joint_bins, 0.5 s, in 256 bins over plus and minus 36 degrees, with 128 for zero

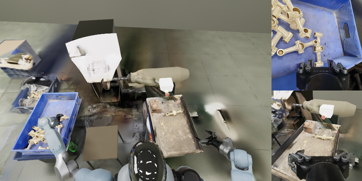R joints -127 53 108 122 50 -34 -51, 294 -450 721, 75 31 -58, 37 -93 -1, 104. L joints 22 -40 -41 -58 -120 41 -69, 582 692 599, 57 11 -82, 81 -23 53, 49. Camera -71 34 1744, 63 -3 -78, -8 -100 -2

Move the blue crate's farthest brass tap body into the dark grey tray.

128 128 128 128 128 128 128 255 132 138 142 129 114 123 135 122
